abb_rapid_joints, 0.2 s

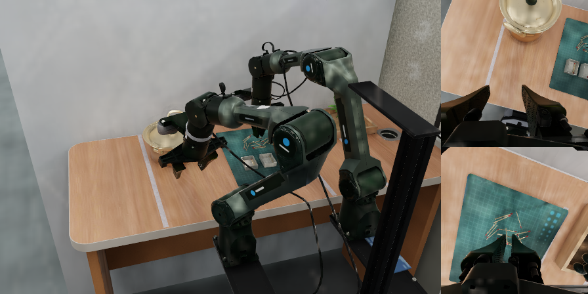R joints 15 118 -88 -1 63 -2, 395 -43 40, 2 2 -100, 30 -95 -1, 10. L joints 26 51 -29 -6 52 13, 168 219 112, 37 10 -92, 27 -96 0, 60. Camera -690 379 734, 81 -23 -54, -27 -96 0
T_ROB_R: MoveAbsJ [14.8,118.5,-87.6,-1.1,63.5,-1.7], vmax, fine, tool0;
T_ROB_R: g_MoveTo 9.5;
T_ROB_L: MoveAbsJ [25.6,50.5,-29.2,-5.8,52.2,13.2], vmax, fine, tool0;
T_ROB_L: g_MoveTo 59.9;

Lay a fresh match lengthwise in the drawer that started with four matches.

T_ROB_R: MoveAbsJ [13.8,121.4,-93.3,-1.7,65.1,-11.0], vmax, fine, tool0;
T_ROB_R: g_MoveTo 8.4;
T_ROB_L: g_MoveTo 60.2;
